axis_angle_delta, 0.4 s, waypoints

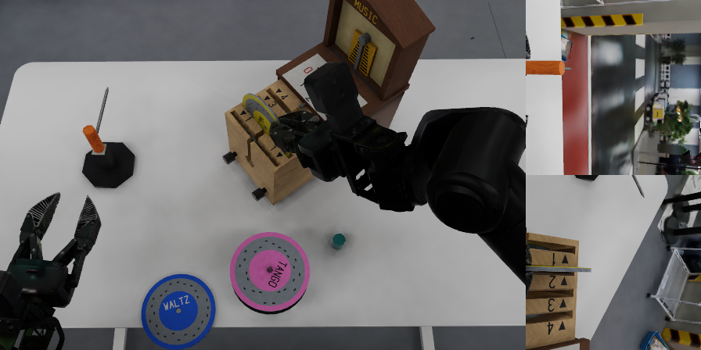R 540 -25 217, 63 49 -60, 63 -78 2, 4. L 432 300 170, 98 -10 -15, -10 -100 -1, 45. Camera 139 -4 858, 44 1 -90, 0 -100 -1

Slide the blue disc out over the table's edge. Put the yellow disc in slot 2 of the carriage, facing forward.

right position: -0.1 0.0 -0.2; rotation: -0.22 0.88 -0.42 0.3; gripper: 0.0
left position: 0.1 0.1 0.0; rotation: 0.40 -0.69 -0.60 0.1; gripper: 4.4
